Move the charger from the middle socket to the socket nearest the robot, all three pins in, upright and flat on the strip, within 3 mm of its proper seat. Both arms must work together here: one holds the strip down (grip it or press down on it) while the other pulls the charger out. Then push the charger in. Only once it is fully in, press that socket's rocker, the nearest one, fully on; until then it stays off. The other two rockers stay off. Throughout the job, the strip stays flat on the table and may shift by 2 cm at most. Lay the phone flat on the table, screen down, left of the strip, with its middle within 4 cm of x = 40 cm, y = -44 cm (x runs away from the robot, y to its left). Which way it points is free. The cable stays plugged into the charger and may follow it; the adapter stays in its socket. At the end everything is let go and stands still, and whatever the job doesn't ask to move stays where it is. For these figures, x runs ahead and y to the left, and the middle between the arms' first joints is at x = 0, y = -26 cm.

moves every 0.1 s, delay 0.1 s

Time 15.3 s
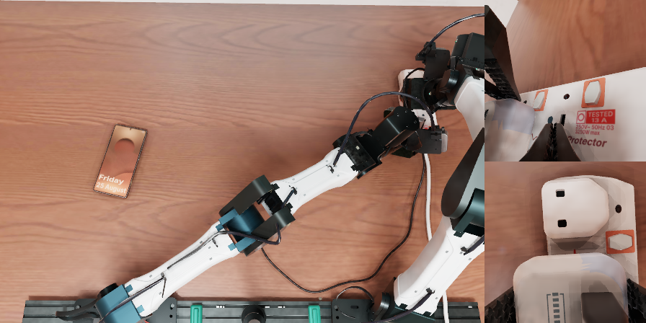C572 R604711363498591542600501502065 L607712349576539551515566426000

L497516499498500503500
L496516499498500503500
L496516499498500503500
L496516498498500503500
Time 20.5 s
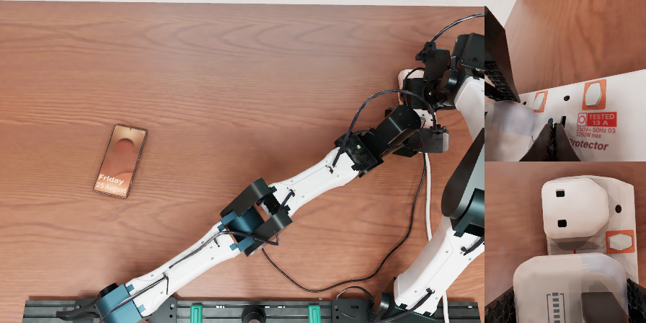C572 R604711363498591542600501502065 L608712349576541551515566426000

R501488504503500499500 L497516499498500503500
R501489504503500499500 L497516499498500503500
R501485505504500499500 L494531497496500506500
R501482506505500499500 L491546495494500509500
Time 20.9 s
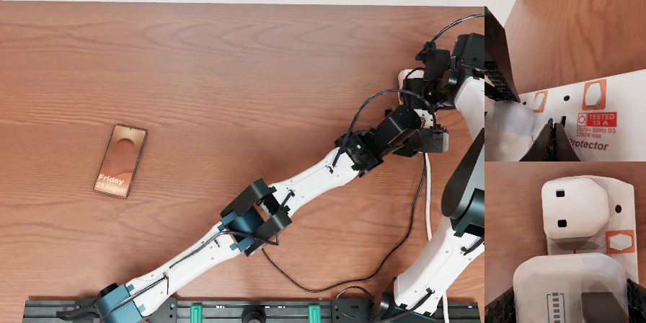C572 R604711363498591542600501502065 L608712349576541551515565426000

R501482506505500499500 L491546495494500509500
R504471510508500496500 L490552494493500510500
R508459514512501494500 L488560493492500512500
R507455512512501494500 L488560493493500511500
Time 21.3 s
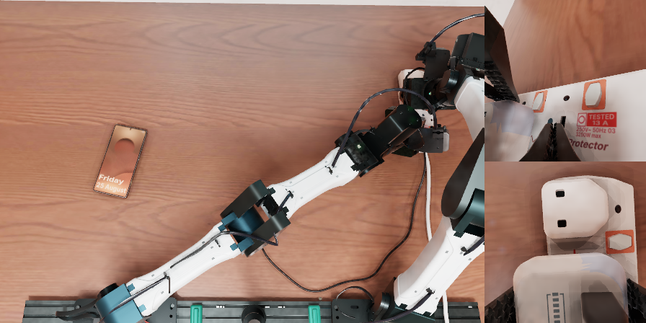C572 R604711363499591542600501502065 L608712349575542551514565426000

R506451510511501494500 L488560493493500511500
R502448511512499497500 L488560493493500511500
R498444514514498499500 L487561493492500511500
R499441518516498498500 L487561493492500512500
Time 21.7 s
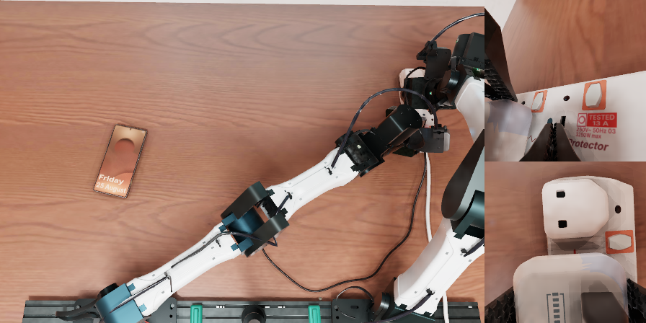C572 R605710363499590543600500502065 L608712349576541551515565426000

R500437521519498497500 L487560493492500512500
R504439518517500495500 L487562493492500512500
R509442515514501493500 L487563492492500511500
R506458512510501495500 L487565492492501512500
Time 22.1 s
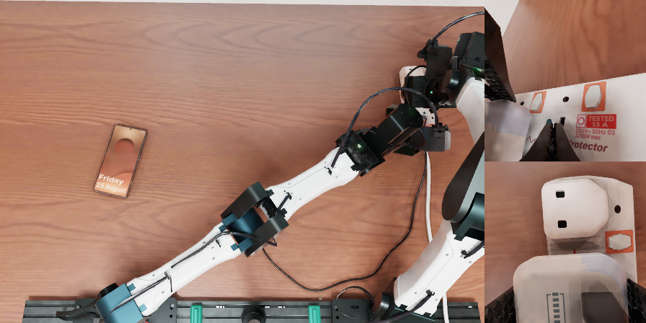C572 R604708363499590544600500502065 L608711350576540552515566426000

R502471510507500498500 L487564491491501512500
R500468504502500500500 L489552493493501510500
R499466499498500501500 L491542495494501508500
R499465501498500501500 L492541496494500508500
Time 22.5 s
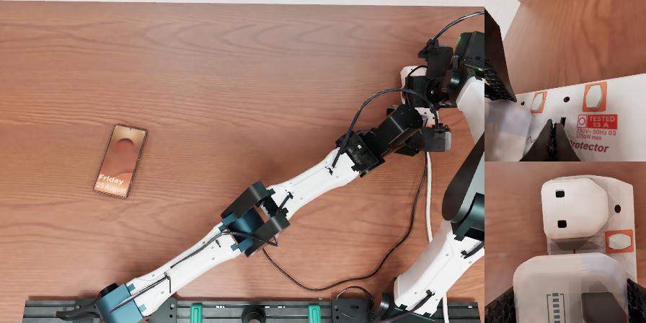C572 R605708362500591542600499501065 L609710349576539552516566427000

R495469508502498501500 L491541497494500508500
R492473512505497501500 L490541501495500507500
R492477512506497501500 L491541501495500506500
R492477511505497501500 L491540501495500507500
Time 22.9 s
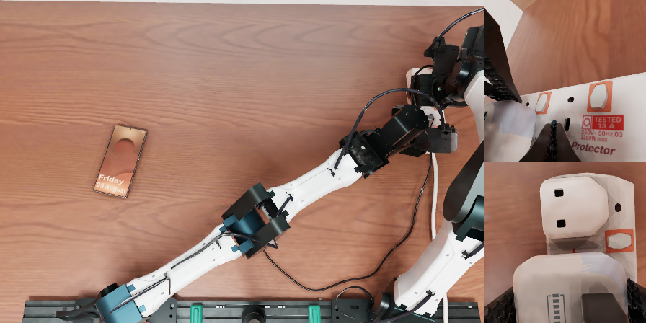C572 R607705360501592538600499500065 L610707348577537551516567427000

R491478510505497502500 L491537501495500507500
R491477511505497502500 L492532501496500506500
R491477511505497502500 L493529502496500505500
R491477512506497502500 L492528502496500505500
R491477512506497502500 L493526502496500505500
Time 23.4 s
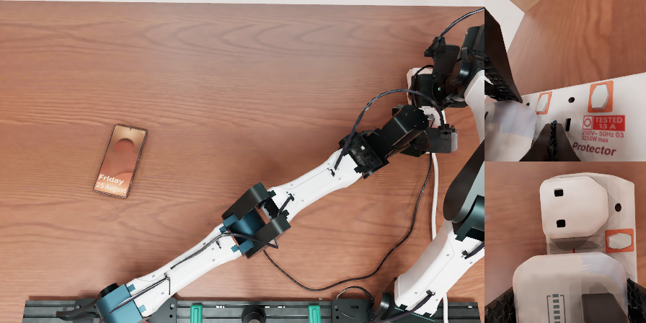C572 R607705360501593538600499500065 L610707348578537551516567428000

R491478510505497502500 L493527502496500505500
R491478510505497502500 L493526502496500505500
R491478510505497502500 L493526502497500505500
R491479510505497502500 L493526502497500504500
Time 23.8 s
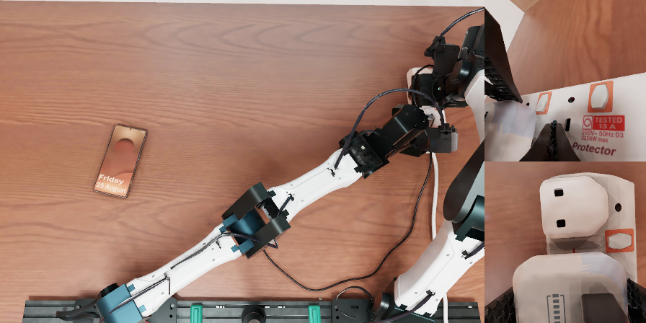C572 R607705360501593538600499500065 L610707348577537551516567427000

R491479510505497502500 L493527502497500504500
R491479510505497502500 L492528502496500506500
R491479510505497502500 L492528502495500506500
R491479510505497502500 L493526502496500505500
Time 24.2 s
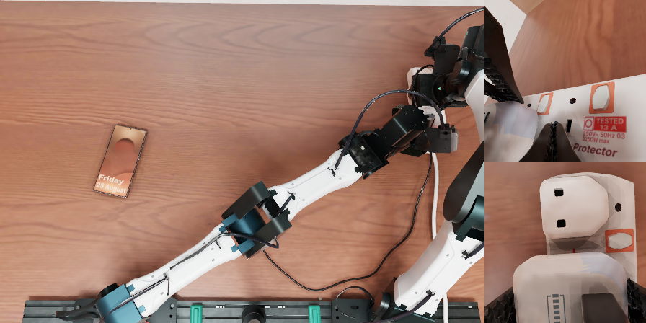C572 R607705360501593538600499500065 L610706348578536551517567428000

R492479510505497502500 L494526502497500504500
R492479510505497502500 L494527502497500504500
R492480510505498502500 L493529502496500505500
R492481510505498502500 L493530502496500505500
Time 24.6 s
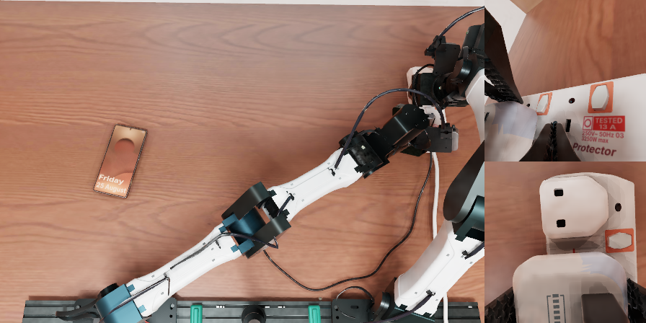C572 R607704361501593538600499500065 L610706348578536552517567428000

R492481510505498502500 L493530502496500505500
R492482510505498502500 L493530502496500505500
R492482510505498502500 L493530502496500505500
R492482509505498502500 L493530502496500505500
R492482510505498502500 L493529501496500505500
R492482510505498502500 L493529501496500505500
R492482510505498502500 L493530501496500505500
R491482509505498502500 L493530501496500506500
R491482510505498502500 L493530501496500506500
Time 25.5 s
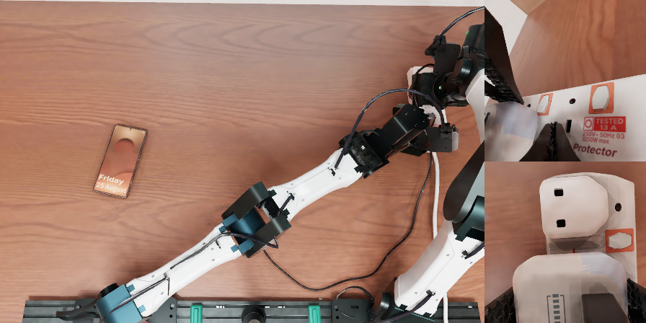C572 R607704361501593538600499500065 L610706348578536552517567428000

R491482509505498502500 L493528502496500505500
R492482509505498502500 L494529501496500505500
R500500500500500500500 L500500500500500500500
hold
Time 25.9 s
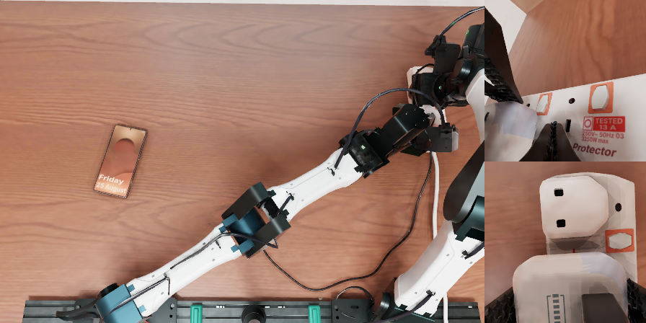C572 R606704361501593538600499500065 L610706348578536552517567428000

hold
L499502500
R498503502501499500500 L497507500499500501500
R496508503502499501500 L495512500
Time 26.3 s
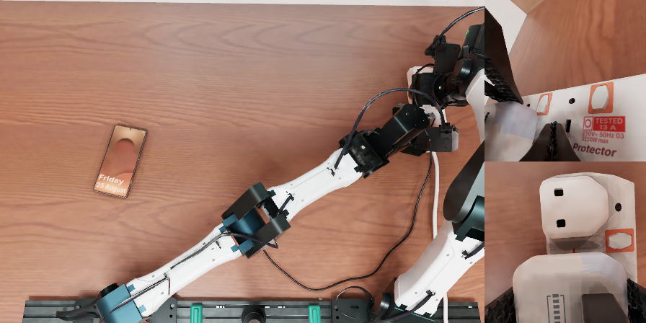C572 R607704361501593538600499500065 L610706348578535552517567428000

R494512504502498501500 L493517499497500504500
R493512506502498501500 L492517500497500504500
R494511507502498501500 L493516500497500504500
R494511507503498501500 L493515500497500504500
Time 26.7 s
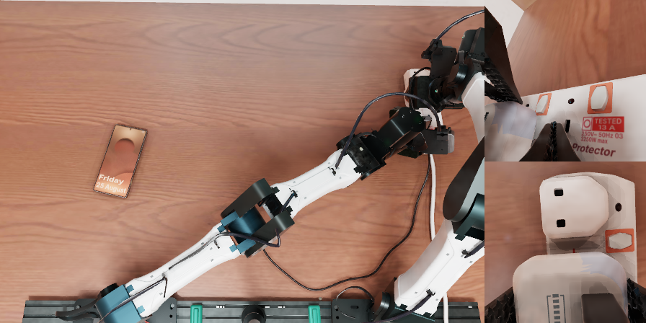C572 R606708361500592539600500501065 L609709348577537552517567428000

R495507507503499501500 L494511499498500503500
R497507506 L495511499498500503500
R497507505 L495511498498500503500
R498506505 L496510498498500503500
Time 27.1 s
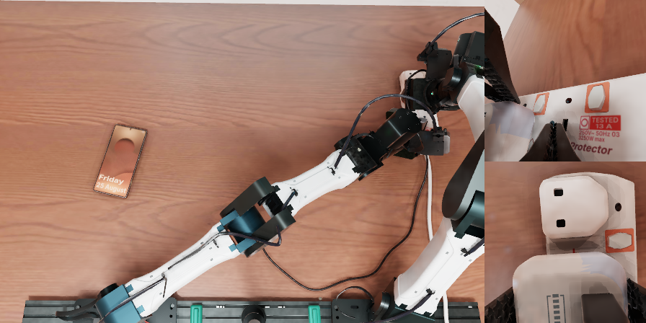C572 R605710361498592539600501502065 L608712348577538552516567427000

R498508505 L496512498497500503500
R499509505 L495514498497500504500
R499509505 L496514498497501504500
R499508505 L496514498497500503500
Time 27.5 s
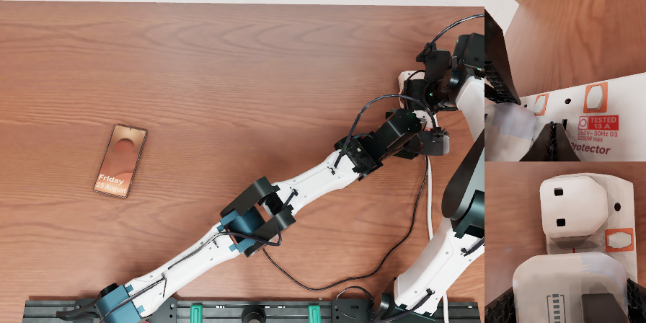C572 R604711361498592540600501502065 L608712348577538552516566427000

R499508504 L496512498498500503500
R500508504 L496513498498501503500
R500508504 L496514498497501503500
R500508504 L496514498497501503500
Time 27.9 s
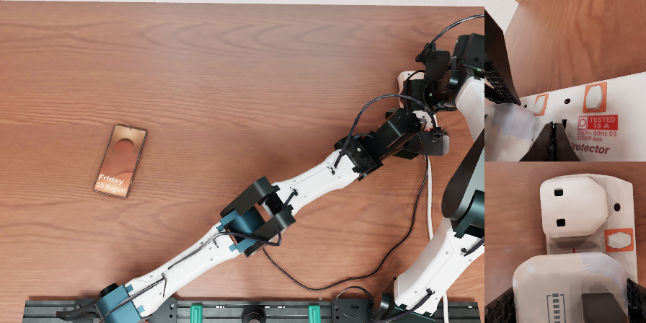C572 R604711362498592540600501502065 L608712348576539552516566427000

R500508504 L496513498497501503500
R500507504 L496513498498501503500
R500507503 L496513497498501503500
R500507502 L497513497497501503500
R500507501 L497514496497501504500
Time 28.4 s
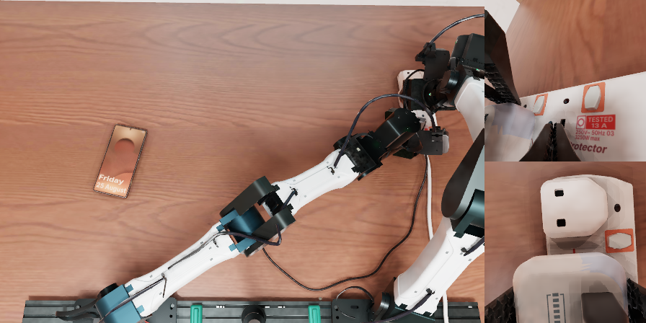C572 R604711362498591541600501503065 L608712349577538552516567427000

R500507501 L497513497497501503500
R500507501 L497512497498501503500
R500507501 L497512497498501503500
R500507501 L497513496497501504500
R500506500 L497513496497501504500
R501506499 L497512497498501503500
R501506498 L497512497498501503500
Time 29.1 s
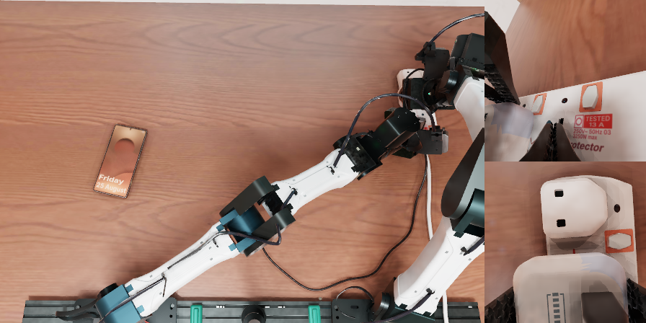C572 R604711363498591542600501502065 L608712349576538552516566427000

R501506498 L497513497498501503500
R501506498 L496516498497500504500
R501506498 L496519498497500504500
R501506498 L497517499498500503500
R501506498 L497517499498500503500
R500506498 L497518498498500503500
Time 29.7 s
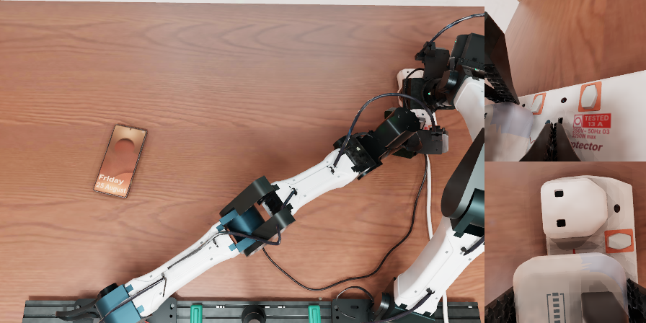C572 R604711363498590543600501502065 L608712349576539552516566427000

R500506498 L497518498498500504500
R501506498 L496518498498500504500
R501506497 L496518499498500503500
R500506498 L496518499498500503500
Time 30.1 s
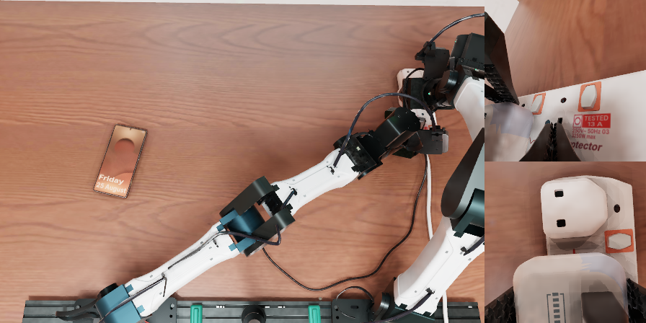C572 R604711363498590543600501502065 L608712349576539552516566427000

R500506498 L496519499498500504500
R500506497 L497518498498500503500
R501506497 L497518498498500503500
R501506498 L496518498498500503500
R500506498 L496518499498500503500
R500506497 L496518498498500503500
R500506497 L496518498498500504500
R500506497 L496519498498500504500
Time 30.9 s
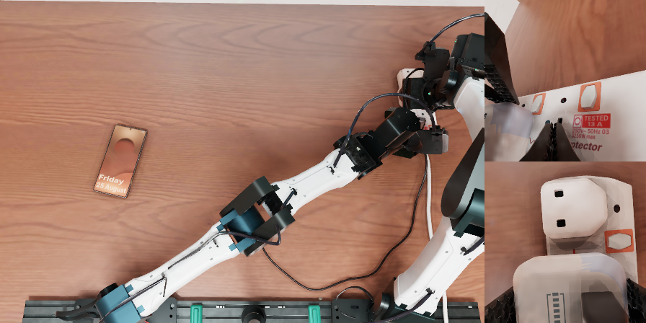C572 R604711363498590543600501502065 L608712349576539552516566427000

R500506497 L496518498498500504500
R500506497 L496518498498500504500
R500506497 L496518499498500504500
R500506497 L496518499498500504500
R500505497 L496518499498500503500
R500505497 L496518499498500503500
R500505498 L496519498498500504500
R501505498 L497518498498500504500
R500505497 L497518498498500503500
R500505498 L496518499498500503500
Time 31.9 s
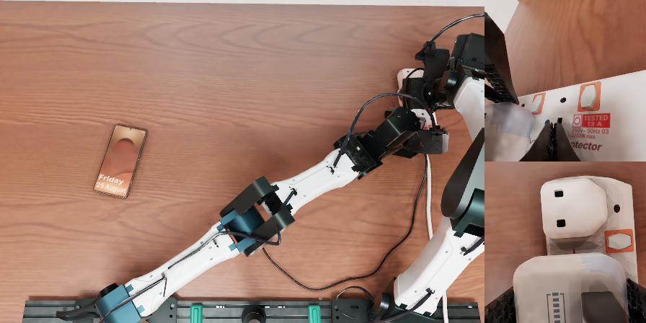C572 R604711363498590543600501502065 L608712349576539552516566427000

R500505497 L496518498498500503500
R501505497 L496518498498500503500
R500505497 L496519498498500503500
R500505497 L496519498498500504500
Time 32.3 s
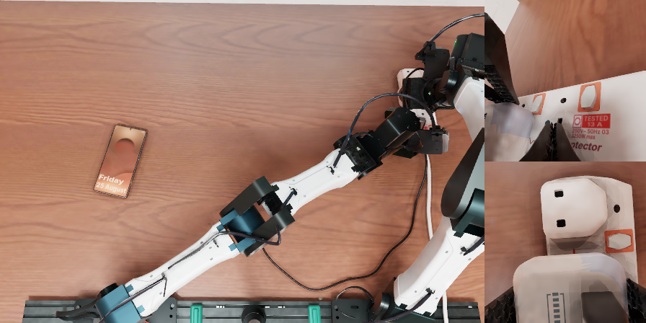C572 R604711363498590543600501502065 L608712349576539552516566427000

R500505497 L496519498497500504500
R501501500500500500500 L496518498498500504500
R501498501 L496518498498500503500
R501495503501500499500 L496519498498500504500
R501493504502500499500 L496519498498500504500
R501490506503500499500 L496519499498500504500
R501488507504500499500 L495519499498500504500
R502485508504500499500 L496518499498500504500
R502485508504500499500 L496519498498500504500
R502485508504500499500 L496518498498500504500
R502485508504500499500 L496519498498500504500
R501486508504500499500 L496519498498500504500
R502485508504500499500 L496519498498500504500
R502485508504500499500 L496519499498500504500
R502485508504500499500 L496519499498500504500
R502485508504500499500 L496518498498500503500
R502485508504500499500 L496517498498500503500
R502486508504500499500 L496519498498500504500
R501486508504499499500 L496519498497500504500
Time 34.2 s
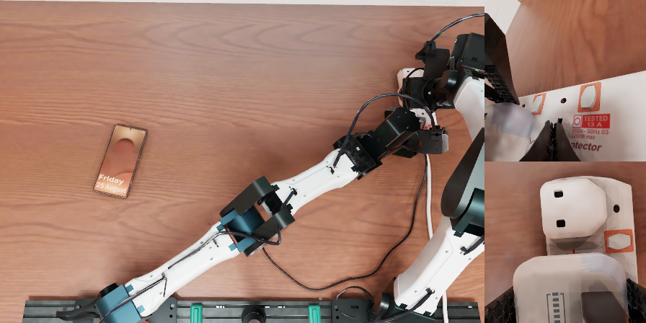C572 R604711364498590543600501502065 L608712349576538552516567427000

R501486507504499499500 L496518498497500504500
R501486507504499499500 L496517498498500503500
R501486506504500499500 L496517498498500503500
R501486506504499499500 L496519498497500504500
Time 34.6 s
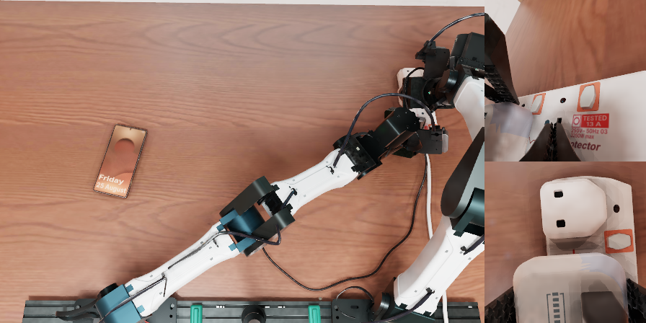C572 R604711364498590543600501502065 L608712349576538552517567427000

R501486506504499499500 L496519498497500504500
R501486506504499499500 L496517498498500504500
R501486506504499499500 L497517498498500503500
R501486506504499499500 L496517498498500503500
R501486506504499499500 L496518498497500504500
R501486506504499499500 L496519497497500504500
R501487506504500499500 L497517498498500503500
R501487506503500499500 L496517498498500504500
R501488505503500499500 L496518498497500504500
R501488505503500499500 L496518498498500504500
R502489504503500499500 L496517498498500503500
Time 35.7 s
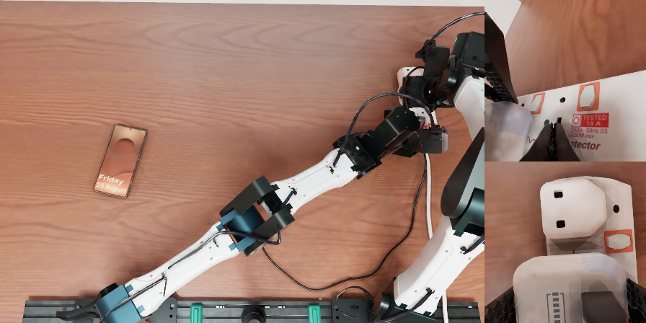C572 R604711364498590543600501502065 L608712349576538552517567427000

R502489504503500499500 L496518498498500504500
R502489504503500499500 L496519498497500504500
R502489504503500499500 L496519498497500504500
R502489504503500499500 L496518498498500504500
R502490504503500499500 L496518498498500504500
R502490504503500499500 L496518498498500504500
R502490503 L496518498498500504500
R502490503 L496518498498500504500
R502490503 L496518498498500504500
R502490503 L496517498498500504500
R502490503 L496517498498500503500
R502491503 L496517498498500503500
R501491503 L497516498498500503500
R501491503 L497515498498500504500
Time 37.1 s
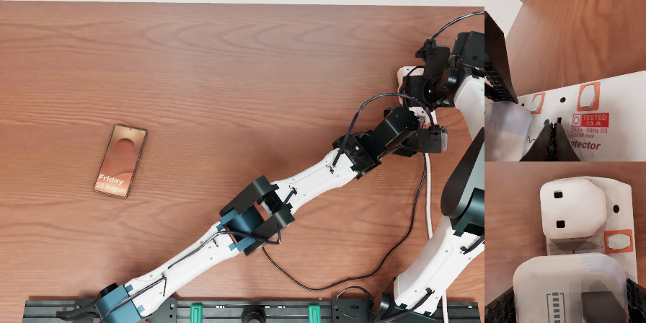C572 R604710365498590544600501502065 L607712350576537553517567428000

R501491503 L496518498497500504500
R501495501 L493532496495500507500
R500500500501500500500 L490546493493500510500
R499504498 L487559491492500512500
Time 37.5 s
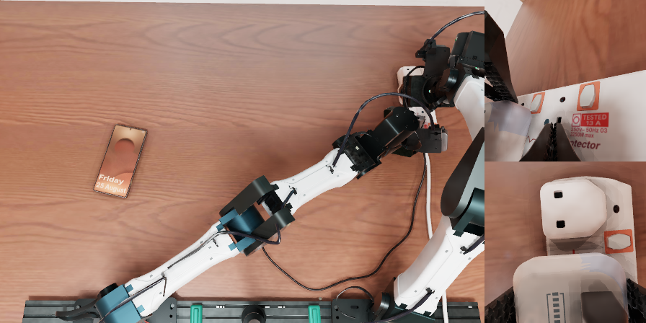C572 R604710365498590544600501502065 L607712350576538553517567427000

R499504497 L483573488490500515500
R499504497 L484570488491500514500
R499504497 L484569488491500514500
R499504497 L485569488491500514500
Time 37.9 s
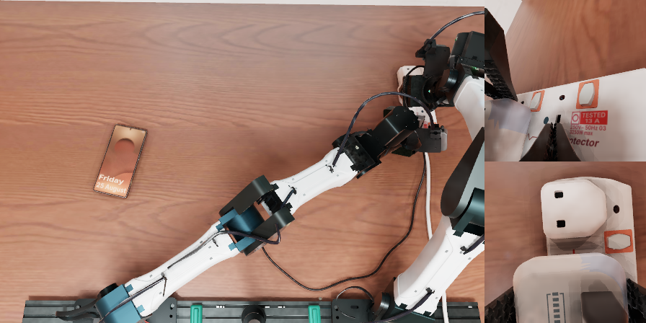C572 R604710365498590544600501502065 L607712350576538553517567427000

R499504497 L485569489491501514500
R499504496 L481583486489501516500
R500504497 L481583486489501516500
R500503496 L482582486489500516500
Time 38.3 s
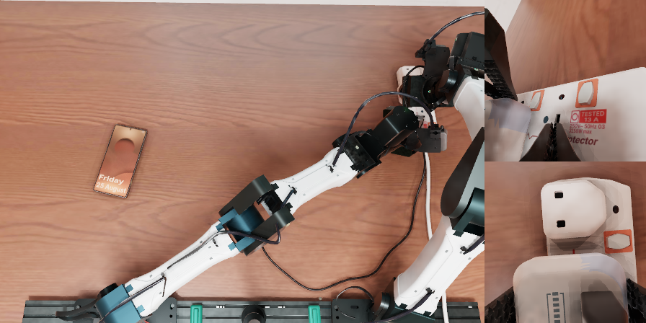C572 R604711365498589545600501502065 L607712350576539553517567427000

R500503496 L482582486489501516500
R500503496 L482582486489501516500
R500503496 L482582486489501515500
R500503496 L482582486490501515500
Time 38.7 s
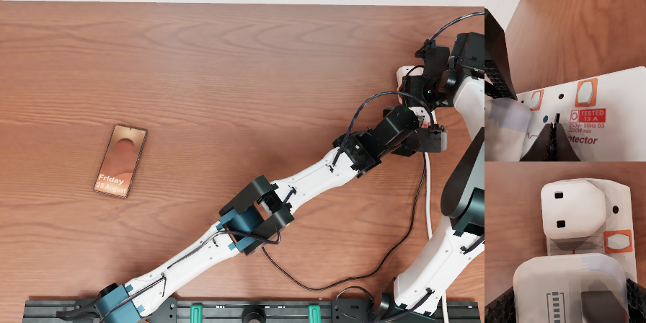C572 R604711365498589545600501503065 L607712350575539553516566427000

R500502496 L482582486490500515500
R500502496 L482582486489501515500
R500502496 L482582486489501515500
R500502496 L482582486489501515500
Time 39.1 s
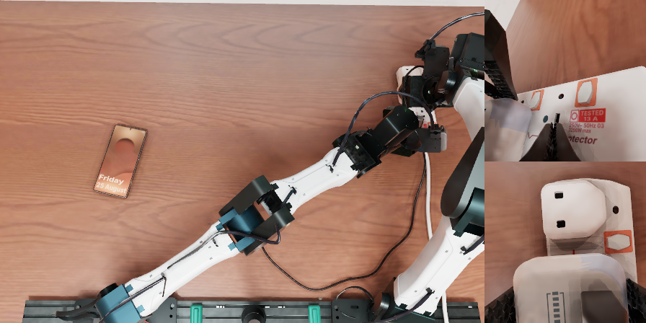C572 R604711365498589545600501503065 L607712350575539553516566427000

R500502496 L482582486489501515500
R500502496 L482582486489501515500
R500502496 L482582486489500515500
R500500500500500500500 L500500500500500500500
hold
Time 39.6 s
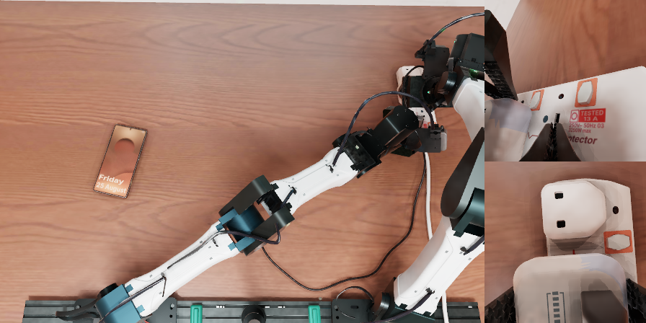C572 R604711365498589546600501503065 L607712350575539553516566427000

L499505499
L499507499
R500501498498500500500 L495521497497500504500
R500501496496499500500 L492536495495500507500
R500502495494499500500 L489550493493500510500
R500502495494499500500 L489550493493500510500
R501497497496500500500 L485564490492500513500
R501494500498500499500 L481579487490500516500
